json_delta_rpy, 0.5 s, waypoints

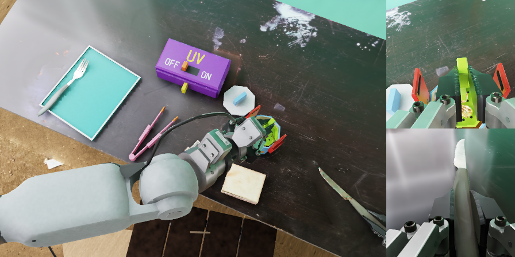R 527 -340 7, 45 83 -34, 88 -48 0, 18. L 637 -57 127, 68 -50 -53, -59 -81 1, 9. Camera 368 34 863, 28 8 -96, 28 -96 0

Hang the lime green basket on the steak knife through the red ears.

{"right": {"position": {"x": 0.1, "y": 0.2, "z": 0.0}, "rotation": {"roll": -0.1, "pitch": 0.1, "yaw": 0.4}, "grip": 0.00}, "left": {"position": {"x": 0.6, "y": 0.0, "z": 6.3}, "rotation": {"roll": 0.1, "pitch": -0.1, "yaw": 0.3}, "grip": 0.00}}
